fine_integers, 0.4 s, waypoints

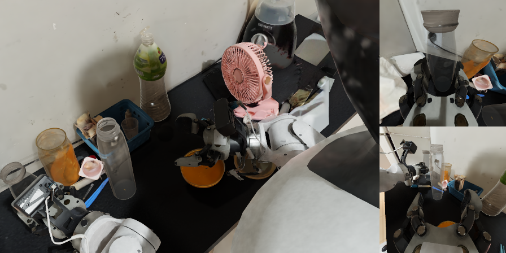R 388 -44 154, 65 76 4, 76 -65 7, 97. L 499 240 115, 96 28 -9, 29 -96 7, 59. Camera 32 237 717, 49 -44 -75, -67 -74 0
38833,-4417,15443,-16593,-8350,-17867,9663,49885,23970,11504,-21890,-3980,-20129,5911

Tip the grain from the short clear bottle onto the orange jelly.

41062,2300,11128,-16989,-7957,-16960,9554,50026,23574,8926,-20432,-3325,-20375,2519
